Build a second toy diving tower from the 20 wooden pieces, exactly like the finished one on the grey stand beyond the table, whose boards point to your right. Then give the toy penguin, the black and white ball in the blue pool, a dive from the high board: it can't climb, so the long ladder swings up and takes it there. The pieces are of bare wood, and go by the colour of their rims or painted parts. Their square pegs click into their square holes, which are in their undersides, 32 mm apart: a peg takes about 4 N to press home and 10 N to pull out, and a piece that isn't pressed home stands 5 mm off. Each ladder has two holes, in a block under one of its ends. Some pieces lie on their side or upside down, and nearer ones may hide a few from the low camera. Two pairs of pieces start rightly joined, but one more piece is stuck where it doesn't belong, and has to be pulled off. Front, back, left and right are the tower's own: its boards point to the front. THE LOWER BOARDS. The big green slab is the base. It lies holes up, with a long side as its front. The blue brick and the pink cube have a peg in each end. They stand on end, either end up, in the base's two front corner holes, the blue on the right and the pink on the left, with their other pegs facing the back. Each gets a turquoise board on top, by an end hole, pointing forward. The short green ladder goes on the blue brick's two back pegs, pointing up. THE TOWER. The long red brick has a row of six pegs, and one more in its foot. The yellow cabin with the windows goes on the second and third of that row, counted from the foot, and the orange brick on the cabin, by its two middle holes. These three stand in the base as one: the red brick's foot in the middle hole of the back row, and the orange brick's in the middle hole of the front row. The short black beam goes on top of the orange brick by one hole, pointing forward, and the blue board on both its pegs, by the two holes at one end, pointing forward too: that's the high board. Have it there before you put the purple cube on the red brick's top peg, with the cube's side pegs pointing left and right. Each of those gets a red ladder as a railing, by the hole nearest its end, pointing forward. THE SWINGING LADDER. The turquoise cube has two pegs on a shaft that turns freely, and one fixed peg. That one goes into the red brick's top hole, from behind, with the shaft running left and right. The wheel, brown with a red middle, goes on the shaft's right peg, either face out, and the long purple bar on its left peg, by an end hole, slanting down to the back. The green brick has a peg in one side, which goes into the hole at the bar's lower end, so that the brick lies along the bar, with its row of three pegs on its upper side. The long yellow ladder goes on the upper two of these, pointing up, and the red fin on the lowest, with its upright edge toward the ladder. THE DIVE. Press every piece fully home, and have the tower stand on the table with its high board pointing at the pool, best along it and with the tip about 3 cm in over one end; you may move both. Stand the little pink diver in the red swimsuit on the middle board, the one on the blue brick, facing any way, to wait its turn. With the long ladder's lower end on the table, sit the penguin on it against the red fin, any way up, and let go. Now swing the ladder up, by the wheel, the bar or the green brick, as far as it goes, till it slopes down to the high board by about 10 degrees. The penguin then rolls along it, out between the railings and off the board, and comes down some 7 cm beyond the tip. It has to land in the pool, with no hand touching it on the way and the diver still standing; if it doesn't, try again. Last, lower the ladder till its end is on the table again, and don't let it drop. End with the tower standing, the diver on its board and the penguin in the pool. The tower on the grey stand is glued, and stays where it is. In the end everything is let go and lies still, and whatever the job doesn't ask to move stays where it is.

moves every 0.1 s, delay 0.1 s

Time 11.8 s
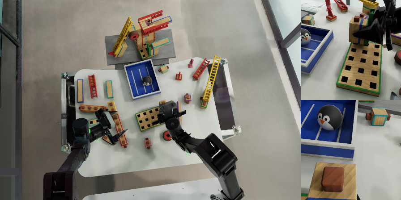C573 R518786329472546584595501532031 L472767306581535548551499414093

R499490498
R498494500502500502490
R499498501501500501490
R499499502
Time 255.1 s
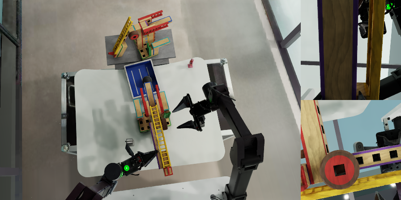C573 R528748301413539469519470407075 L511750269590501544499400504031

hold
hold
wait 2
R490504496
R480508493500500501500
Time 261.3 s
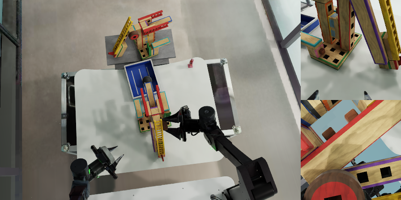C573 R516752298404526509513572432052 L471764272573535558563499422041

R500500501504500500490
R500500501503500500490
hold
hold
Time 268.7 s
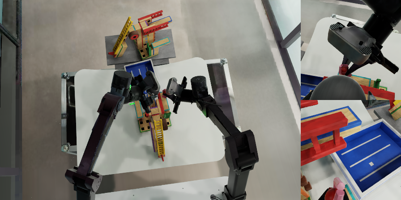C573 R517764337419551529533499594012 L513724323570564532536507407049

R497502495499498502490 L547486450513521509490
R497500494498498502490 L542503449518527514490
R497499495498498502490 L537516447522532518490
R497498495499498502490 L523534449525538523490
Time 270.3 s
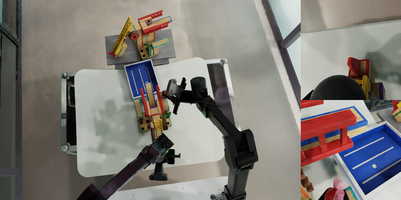C573 R517765336418550527532501595012 L517776265526597498404526508050

L499504499
L499501498
L498501498
L498502498
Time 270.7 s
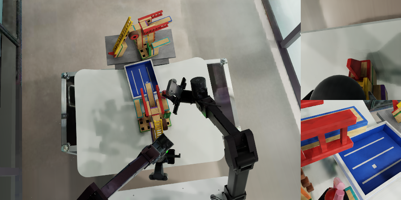C573 R517765336418550527532501595012 L518777266526597499404526509050

L498502498
L498501498
L498501497
L499501498
hold
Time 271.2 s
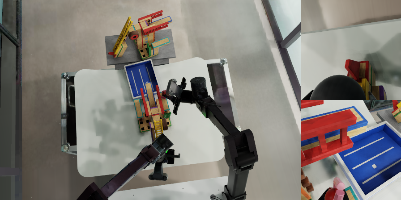C573 R517765336418550527532501595012 L517777265526597498404526509050

hold
hold
R499503500 L501503500
R499505499 L501506500
R499507499 L501507500
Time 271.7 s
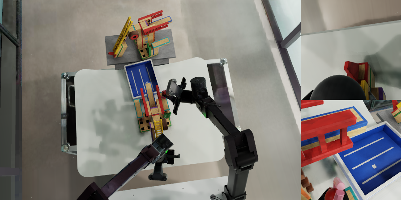C573 R517765336418550527532500595012 L517778265525597497404526509050

R499509500 L501507501
R500508500 L501505501
R500508500 L501504501
R500506500 L501502501
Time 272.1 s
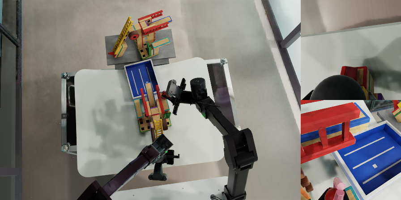C573 R517766336418550527531500595012 L517780265525597497404525509050

R500505500
R500504500
R500504500
R500504500
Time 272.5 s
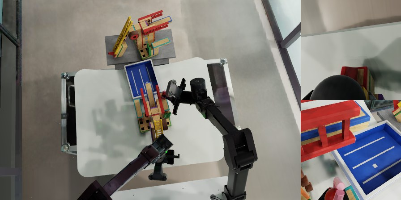C573 R517767336418550527531500595012 L517781265526597498404526509050

R500503500
hold
hold
hold
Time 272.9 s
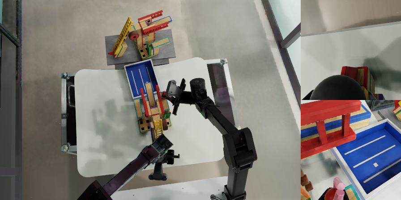C573 R517767336418550527531500595012 L517781265526597498404526509050

R500501500500500499522 L500500500500500500522
R500500500500500499522 L500500500500500500522
R500501500500500499517 L500500500500500500517
hold
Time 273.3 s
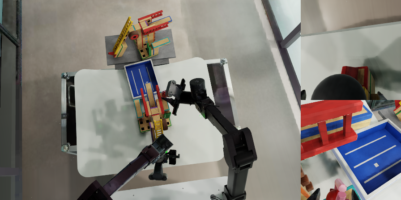C573 R516767336418550527531501595032 L517781265526597498404526509070

hold
hold
hold
R506497499 L498494501
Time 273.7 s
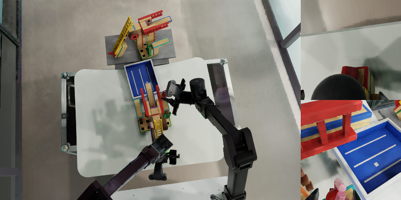C573 R516768336418550527532501595032 L517781265526597498404526509070

R511493498 L496487501
R522485493500500501500 L492471503500499500500
R533477489499500502500 L489457505
R534470483482508510500 L482444511501495499500
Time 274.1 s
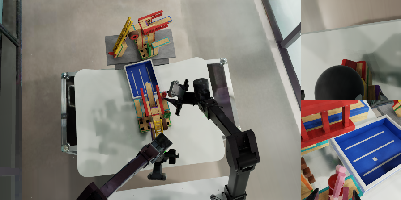C573 R524764334418551528533501594032 L515772267526597498404526508070

R530466478466515517500 L475439515501492499500
R523467474454519522500 L468437516501490499500
R519470472451520523500 L464439514500489499500
R518475468449519523500 L459444514500488500500
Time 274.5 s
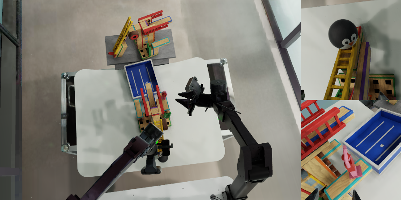C573 R534752327414544525547550573032 L506749274528596504404529498070

R517477466448518522500 L455448515500487500500
R514482462447517521540 L449463523500484501500
R511487458446516521540 L446476530499482501500
R504493457445513520530 L449504535498482502500
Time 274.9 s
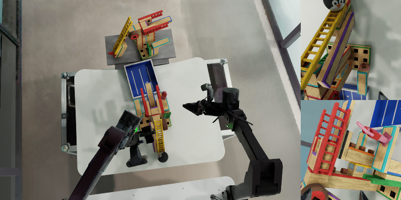C573 R540746313409536522539591515064 L487733285528596511407529478070

R497496459445512518511 L455525538497482502500
R488500462446509515500 L466536532496486502500
R483502465447508514500 L474535527498488501500
R478504478463505510500 L484525516499492501500
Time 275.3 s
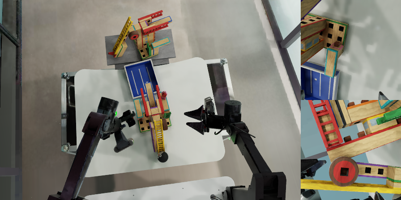C573 R537747299406530514519584448075 L473745296523597511413525459070

R476504489478503506500 L490517511500495501500
R481501498492501503500 L496507505
R488502502497501501500 L497502502
R494501502 L498500501
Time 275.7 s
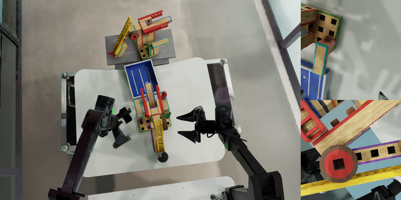C573 R529748297404527510514574434075 L471749299523597511414525456070

R498501501 L498500501
hold
hold
hold
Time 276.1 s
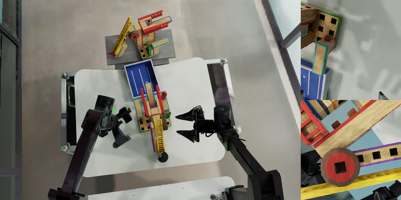C573 R529748297404527510514573433075 L470749299522597511414525455070

hold
hold
hold
R489504501
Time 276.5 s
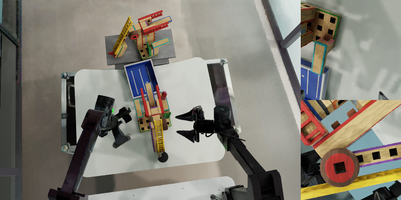C573 R529749297404527511513573433075 L470749299522597511414525455070

R478507502
R472508503500500501500
R472506505
R478504505
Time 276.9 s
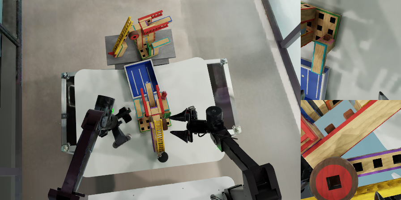C573 R520752297404527510514573433075 L470749299522597511414525455070

R484502504
R492500504
R497499503
R500498503501500500460
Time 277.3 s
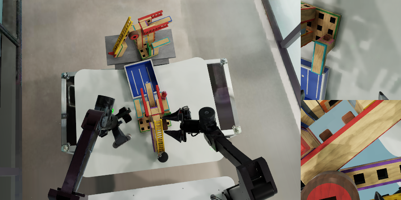C573 R516753298404527510513573433075 L470749299522597511414525455070

R501497502501500500460
R501498502501500500474
R501500500500500500485
R500500499498500500485
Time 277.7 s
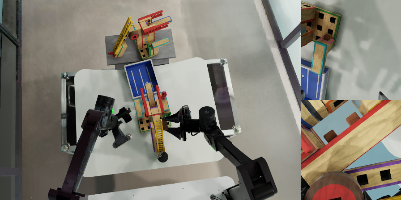C573 R516752299404527511513574434052 L470749299522597511414525455070

R500500499496500499485
R501500499490500498490
R501501499485500497490
R500501499481500496490
R500501499478500495490
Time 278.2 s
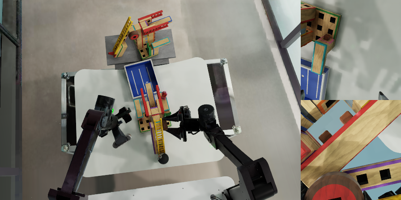C573 R516752298405531506516563424052 L470749299522597511414525455070

R500501498477500495490
R501501498476500495490
R501501497476500495490
R501501497476500496490
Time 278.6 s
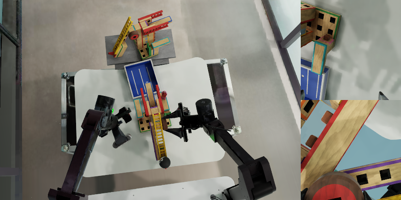C573 R516752299407537497519540410052 L470749299522597511414525455070

R501502497476500496490
R500501497475500495490
R500501496475500495490
R501502496475500495490
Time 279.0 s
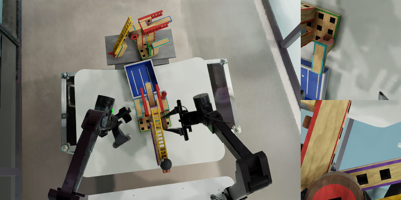C573 R516752299409540487520514403052 L470749299522597511414525455070

R502502496475501495490
R502502496475501494490
R501501496475501494490
R501501496475500494490
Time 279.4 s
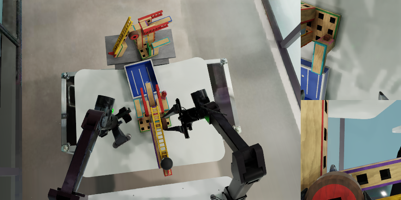C573 R516753298411540476520487403052 L470749299522597511414525455070

R501501496477500495490
R501502496480500496490
R501501496484501496490
R501501497487501497490
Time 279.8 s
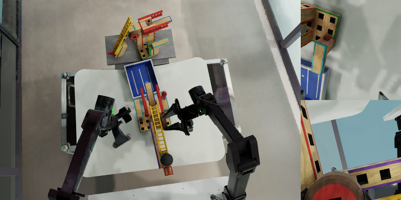C573 R516753297413537467519464409052 L470749299522597511414525455070

R501500498490501498490
R501500498492501498490
R500500499494500499490
R500500500496500499490
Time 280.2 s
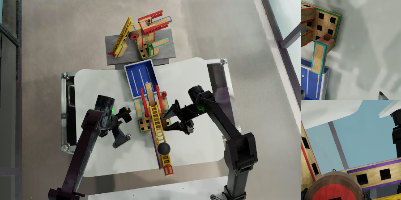C573 R516753297414537464519458411052 L470749299522597511414525455070

R500500499497501500490
hold
hold
hold
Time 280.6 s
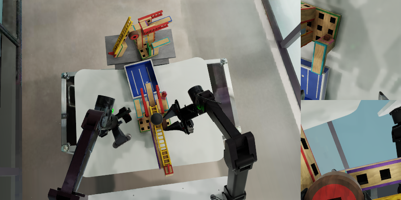C573 R516753297414536464519456412052 L470749299522597511414525455070

hold
hold
hold
hold
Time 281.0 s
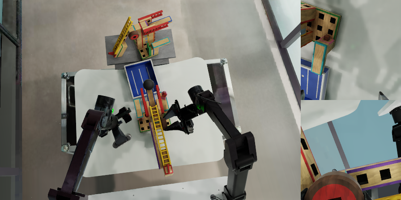C573 R516753297414536464518456412052 L470749299522597511414525455070

hold
hold
hold
hold
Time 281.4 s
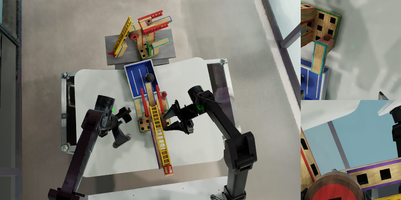C573 R516753297414536464518455412052 L470749299522597511414525455070

hold
hold
hold
hold
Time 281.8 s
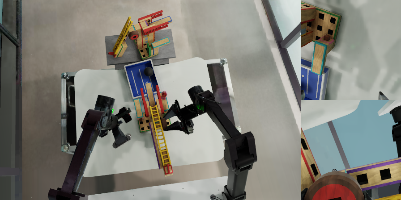C573 R516753297414536464518455412052 L470749299522597511414525455070

hold
hold
hold
hold
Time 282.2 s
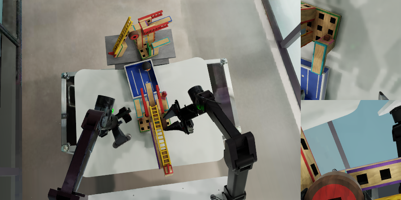C573 R516753297414536464518455412052 L470749299522597511414525455070

hold
hold
hold
hold
